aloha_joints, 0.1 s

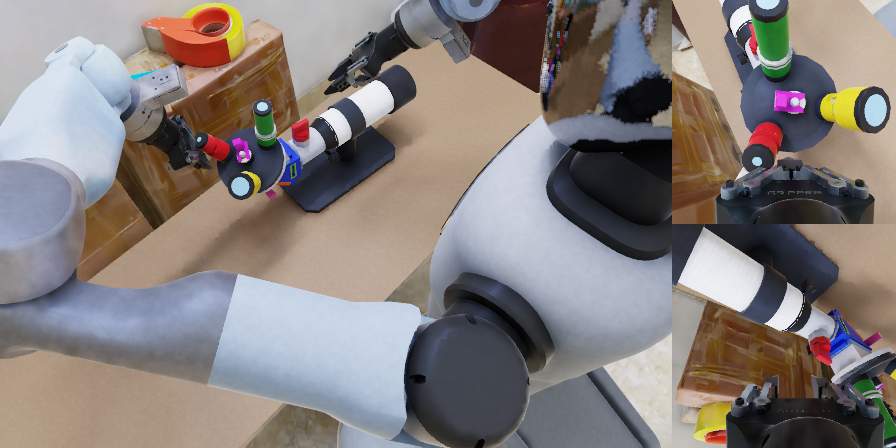R joints -98 -33 52 123 -65 12 -8, 487 -149 714, 54 44 -71, -56 83 9, 37. L joints 129 56 -83 -77 -42 -4 60, 543 103 658, -4 -37 -93, -87 47 -15, 0. Camera -15 357 1415, 36 -37 -86, -72 -70 0
[2.254, 0.981, -1.452, -1.348, -0.735, -0.074, 1.044, 0.00, -1.705, -0.574, 0.903, 2.149, -1.140, 0.218, -0.137, 0.36]

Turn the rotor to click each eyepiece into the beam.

[2.260, 1.007, -1.460, -1.320, -0.746, -0.073, 1.054, 0.00, -1.705, -0.574, 0.903, 2.149, -1.140, 0.218, -0.137, 0.36]
